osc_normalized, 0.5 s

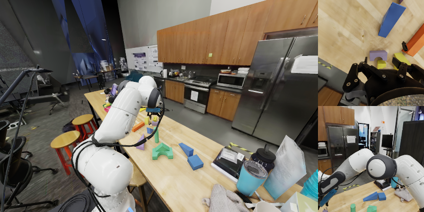R 678 220 68, -1 0 -100, -34 94 0, 89. Camera -103 -315 688, 77 47 -44, 50 -86 -5

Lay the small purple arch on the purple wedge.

[-0.001, 0.002, -0.211, 0.004, -0.010, 0.002, -0.99]
